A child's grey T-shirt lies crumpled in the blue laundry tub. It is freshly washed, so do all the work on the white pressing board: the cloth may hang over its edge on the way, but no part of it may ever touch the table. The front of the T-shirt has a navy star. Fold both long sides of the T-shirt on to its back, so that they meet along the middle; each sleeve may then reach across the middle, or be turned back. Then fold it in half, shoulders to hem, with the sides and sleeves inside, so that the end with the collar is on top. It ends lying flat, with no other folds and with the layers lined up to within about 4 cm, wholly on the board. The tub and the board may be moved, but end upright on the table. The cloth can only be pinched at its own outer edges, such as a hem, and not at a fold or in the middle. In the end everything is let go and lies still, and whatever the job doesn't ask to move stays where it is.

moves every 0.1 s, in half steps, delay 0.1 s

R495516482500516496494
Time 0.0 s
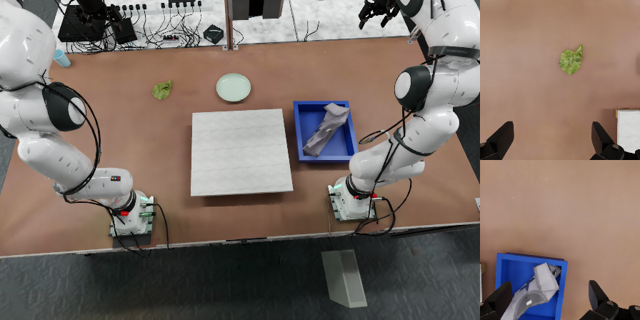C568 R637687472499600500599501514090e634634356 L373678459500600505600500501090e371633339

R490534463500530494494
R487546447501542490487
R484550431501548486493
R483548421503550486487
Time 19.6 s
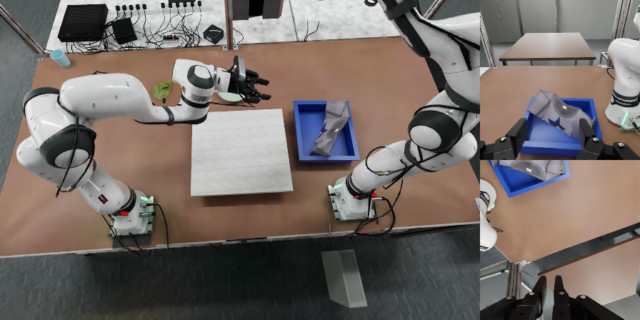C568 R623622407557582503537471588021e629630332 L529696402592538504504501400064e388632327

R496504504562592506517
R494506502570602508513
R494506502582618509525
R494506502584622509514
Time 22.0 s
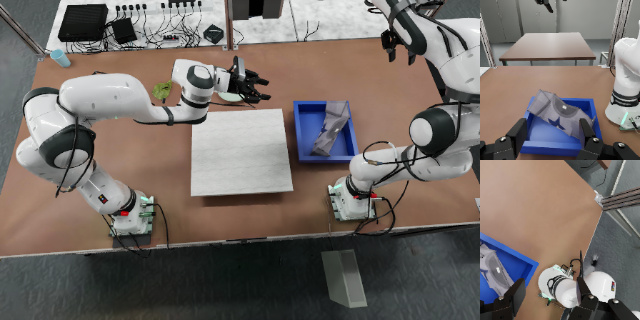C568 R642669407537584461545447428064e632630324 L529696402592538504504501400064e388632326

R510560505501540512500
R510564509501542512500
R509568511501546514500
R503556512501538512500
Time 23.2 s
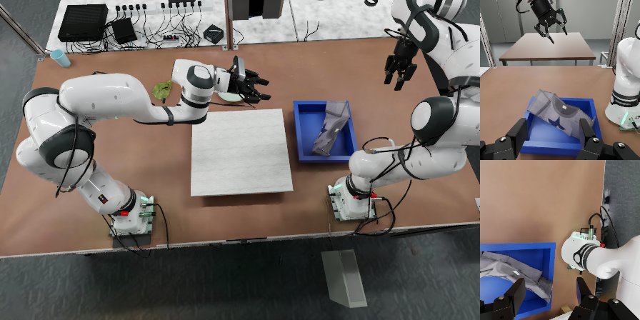C568 R651702407497586449508449414064e635630327 L529696402592538504504501400064e388632326

R504566526503556514500
R508570527503558516500
R506568526503560516500
R504566526503560516500
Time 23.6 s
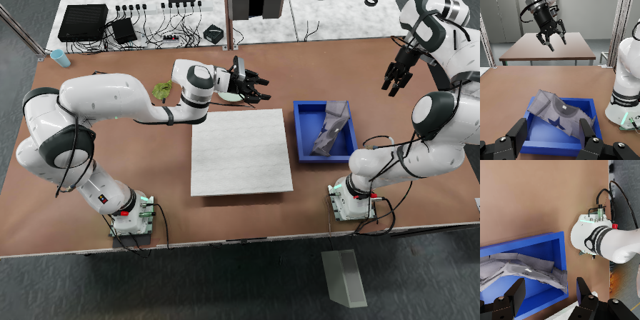C568 R652713408479586454490451413064e636629328 L529696402592538504504501400064e388632326

R502564528503560514500
R502562530503560514500
R500558530503560514500
R500556532503560514500
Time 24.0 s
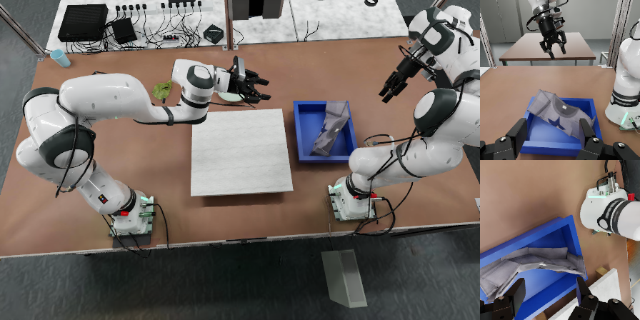C568 R653723410464585463473452416064e637630328 L529696402592538504504501400064e388632326

R498552532505562514500
R498550532507562512500
R496544530509560513500
R494540528511560511500
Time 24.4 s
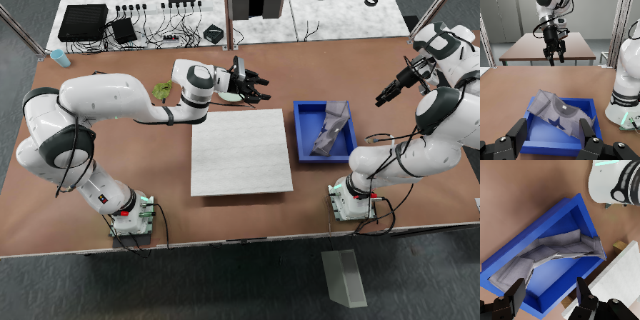C568 R652734413449583479453452426064e637630327 L529696402592538504504501400064e388632326

R490532525511560511500
R489524523514562509500
R491506517510546507500
R493500518510544507500
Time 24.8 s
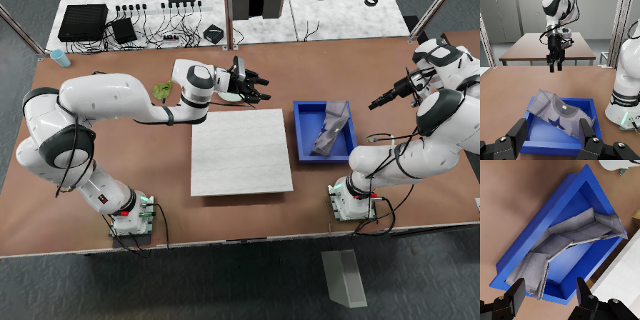C568 R651742415443582495439454436064e637630324 L529696402592538504504501400064e388632326

R493496520510542507500
R497498524510542507500
R499492518508532506500
R501490518508530506500
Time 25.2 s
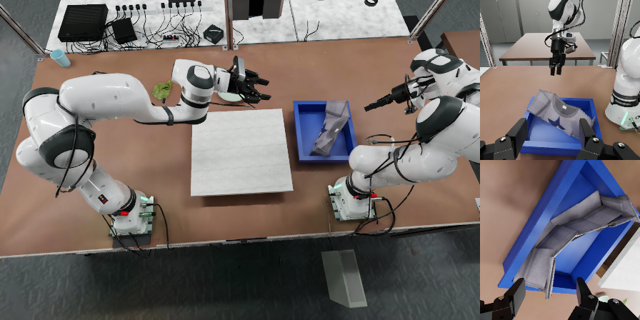C568 R649746415442581508430455445064e635630319 L529696402592538504504501400064e388632326

R503488520508530506500
R505488522508532506500
R505490520508532506500
R505490520506532506500
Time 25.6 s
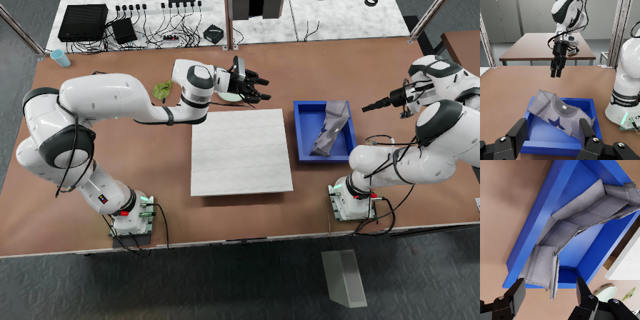C568 R649749416442580515426455450064e634630317 L529696402592538504504501400064e388632326

R505484518506526504500
R507478518504520504500
R509472519504514504500
R509470521504512504500
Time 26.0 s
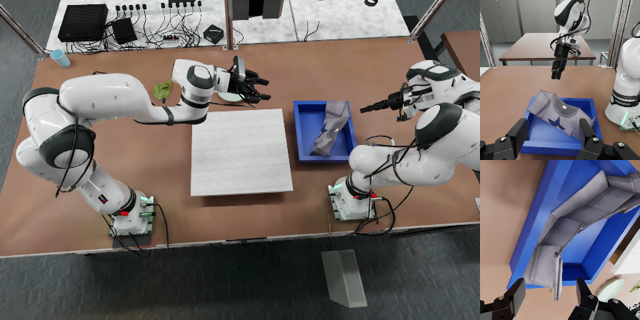C568 R648751416442579520423455455064e634631315 L529696402592538504504501400064e388632326

R511470521504512504500
R511472521504512504500
R511474519502510502500
R507480514502506502500
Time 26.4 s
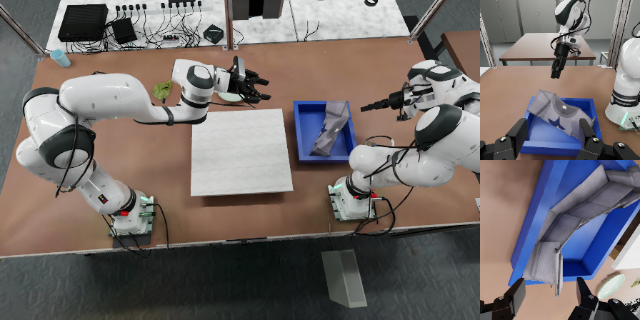C568 R649748417442578523422455458064e633631314 L529696402592538504504501400064e388632326

R503488510
R502494506
R500500502
hold
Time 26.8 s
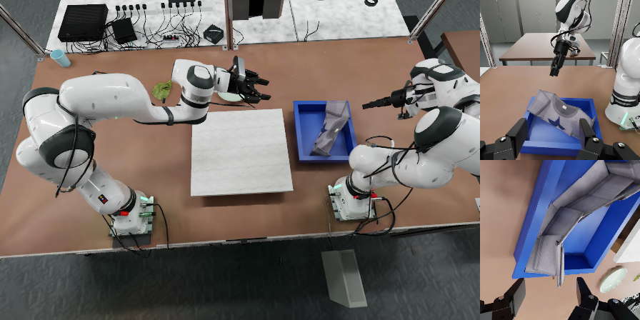C568 R649747418443578525421455459064e633631313 L529696402592538504504501400064e388632326

R498504498
R498504498
R500504500
R500504500
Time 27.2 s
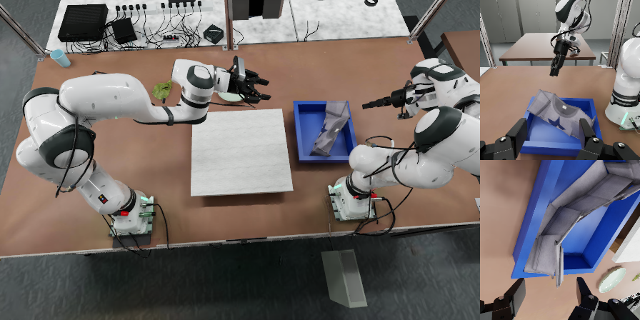C568 R649746418442578525421455459064e633631313 L529696402592538504504501400064e388632326

R502504500
R502504500
R502504500
R502504500
R502504500
R502504500
hold
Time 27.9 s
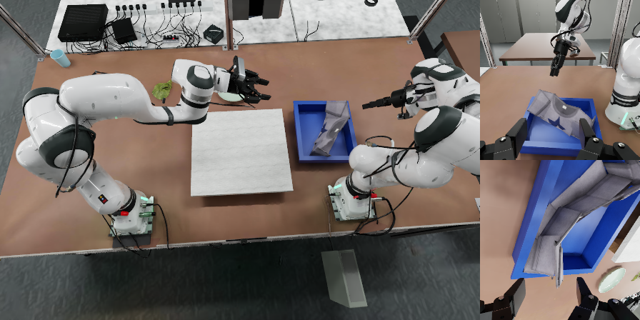C568 R649746418442578524421454459064e633631313 L529696402592538504504501400064e388632326

hold
hold
hold
hold
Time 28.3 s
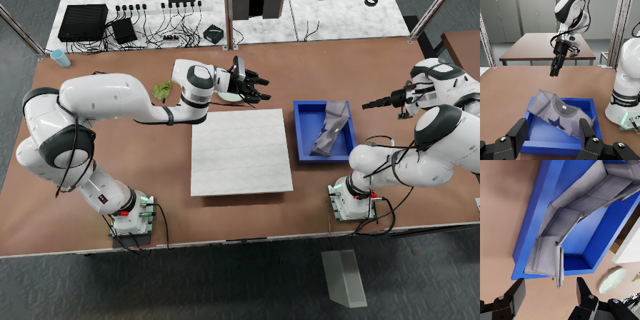C568 R649747418442578524421454459064e633631314 L529696402592538504504501400064e388632326

hold
R480522507502502496500
R459542514504502492500
R451554515507504488500
R443570515505502490491
R441576515502502492491
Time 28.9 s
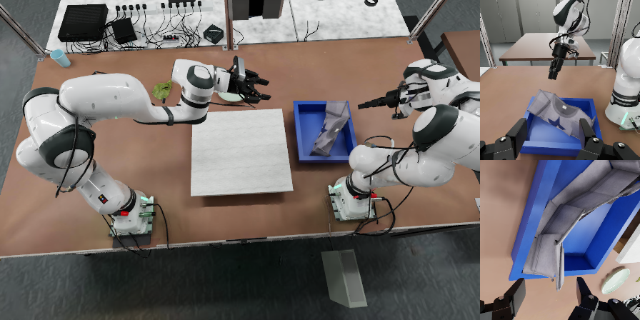C568 R645751421444579526420456459064e633631315 L529696402592538504504501400064e388632326

R447574515502500496488
R455574515
R467564514
R473556510
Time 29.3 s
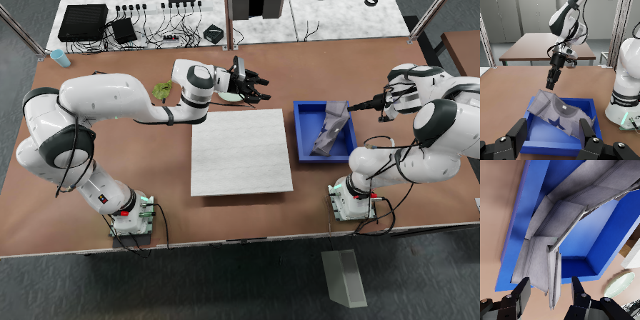C568 R636761424444579527420457459052e635630322 L529696402592538504504501400064e388632326

R486538507500500494494
R494522508500502494494
R498508508502502496494
R500502506
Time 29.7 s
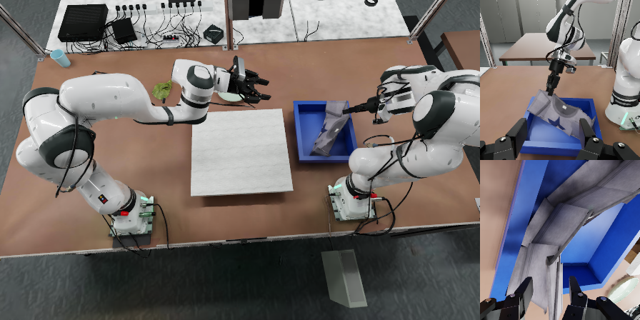C568 R634765424445579526419457459046e636630327 L529696402592538504504501400064e388632326

R500502506
R500504504
R500504502
hold
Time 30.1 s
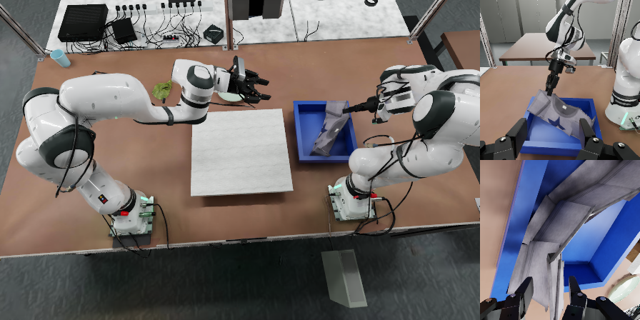C568 R634765425446580527419458459046e636630327 L529696402592538504504501400064e388632326

R500504496
R500504494
R500502494500500500460
R500502494500500500460
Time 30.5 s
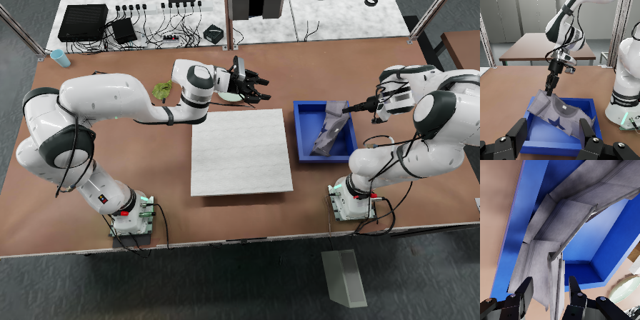C568 R634766425446580527419459459046e636630327 L529696402592538504504501400064e388632326

R500500496500500500460
R500500498500500500470
R498498500500500500486
R500498500500500500488
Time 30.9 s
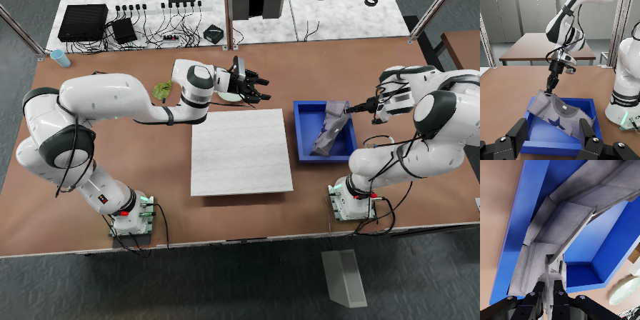C568 R634766424446580527419459459012e636630327 L529696402592538504504501400064e388632326

R500498500500500500488
R500498500500500500488
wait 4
R496464494
R495430488
R491398481
R489372475
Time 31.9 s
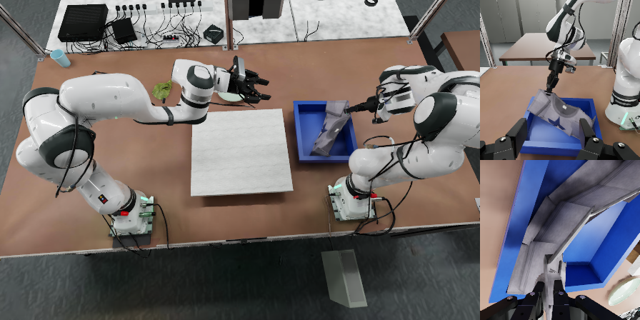C568 R634763424446580526419459459012e636630324 L529696402592538504504501400064e388632326

R491396475
R497432476
R500470474
R501494476
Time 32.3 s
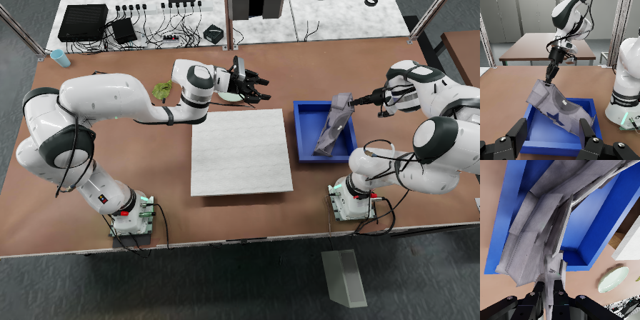C568 R633749424445579529419459458012e632632310 L529696402592538504504501400064e388632326

R503500480494500498490
R505500484494500498490
R505496488
R502494492
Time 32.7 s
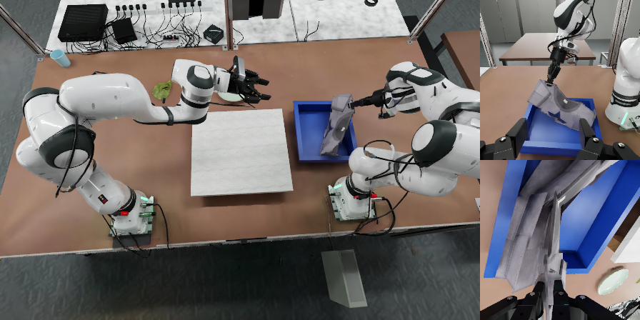C568 R633750422446580527419459458012e631632308 L529696402592538504504501400064e388632326

R500492496
R498492500
R498494500
hold
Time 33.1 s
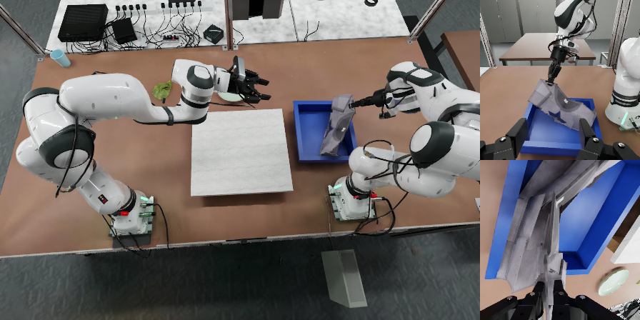C568 R633749421446580527419459459012e630633307 L529696402592538504504501400064e388632326

hold
hold
hold
hold
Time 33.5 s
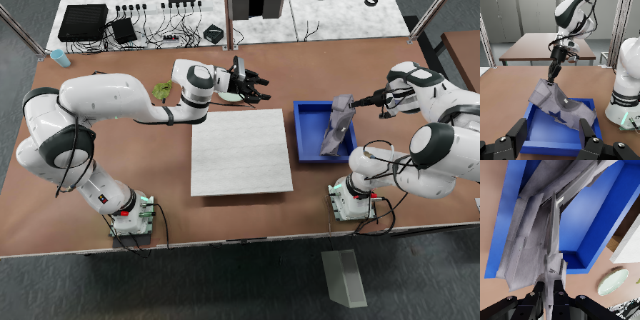C568 R633749421446580527419459459012e630633306 L529696402592538504504501400064e388632326

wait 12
R478464501501504490490
R458428500503508480490
R438394498504512472490
R430372494508514468490
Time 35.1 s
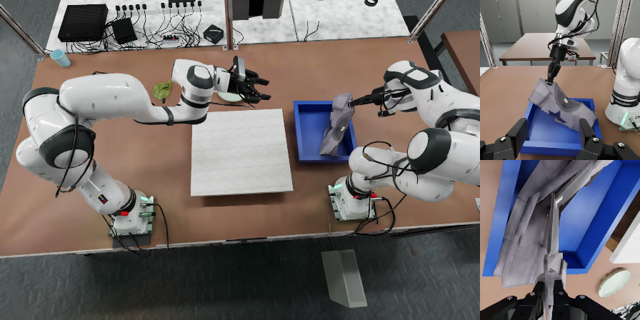C568 R630745422450582526416462460012e628635302 L529696402592538504504501400064e388632326

R433362486510512469490
R441364478510510469490
R451362479508504472490e429584408
R457356483505498476490
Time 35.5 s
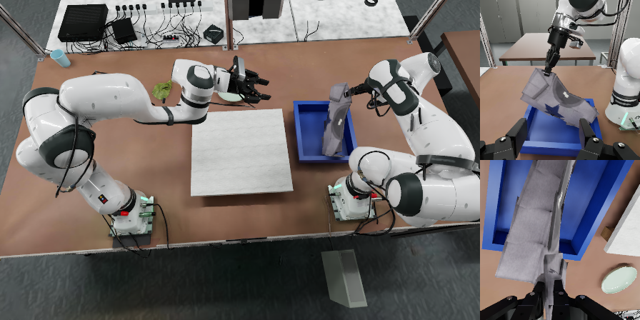C568 R617723420467589532409480463012e617648281 L529696402592538504504501400064e388632326

R463352490503494478490
R462350496501490478490
R466350500499488480490
R466352502497484482490
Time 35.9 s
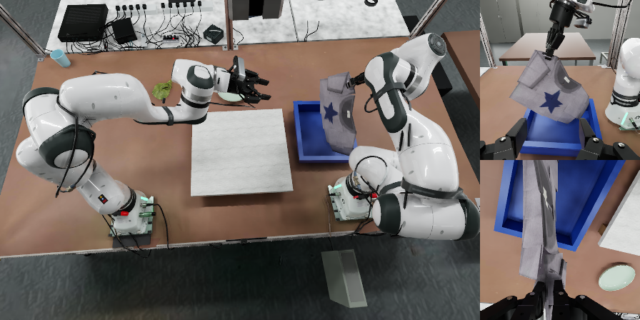C568 R613705418476591533409491460012e612655274 L529696402592538504504501400064e388632326

R474370504495472486490e495460546
R479386509493460488490e511446557
R487400517491450489490
R495406524490444491490
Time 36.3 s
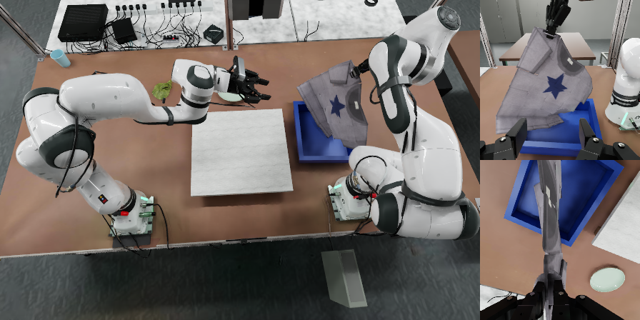C568 R608684414482593531415501447012e612653276 L529696402592538504504501400064e388632326

R496406528488440495490
R494406530486438495490
R490408529486438495490
R488408531488438495490
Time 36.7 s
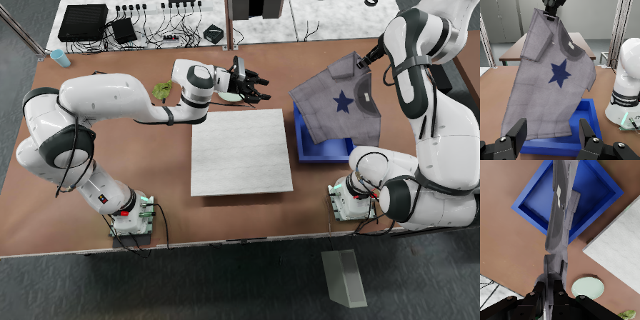C568 R609671414481595523432504427012e616646283 L529696402592538504504501400064e388632326

R486414531488436495490
R488420531490436495490
R490430531490436495490
R490440531492438494490
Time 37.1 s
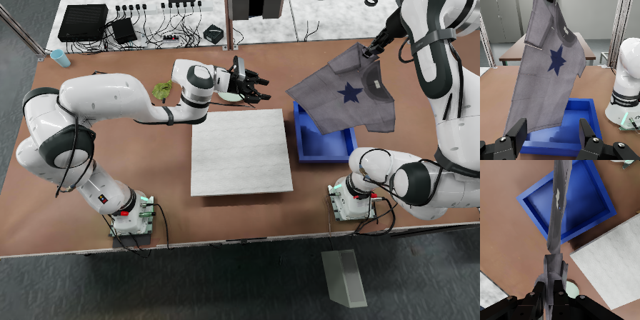C568 R609661414480597515452504412012e622640291 L529696402592538504504501400064e388632326

R492446534492438494490
R490450533494436494490
R490452533494436494490
R492454534494436494490
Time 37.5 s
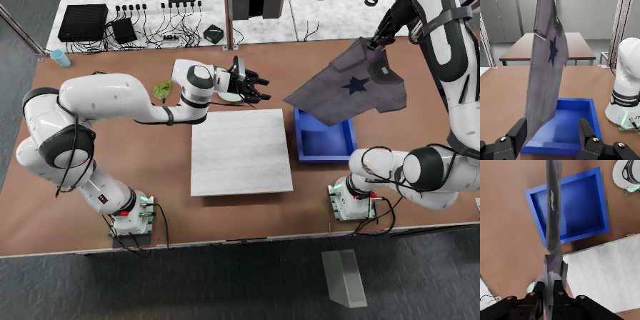C568 R609654414482598508478504402012e627636300 L529696402592538504504501400064e388632326

R492458536494438494490
R492460538494438494490
R490462537494438494490
R490464537494436494490
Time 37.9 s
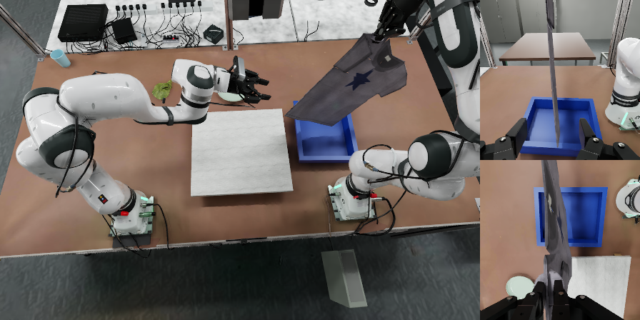C568 R609647414486599503510504401012e630632308 L529696402592538504504501400064e388632326

R490468537494436494490
R490470537494436494490
R488474537496436494490
R488476539496436494490
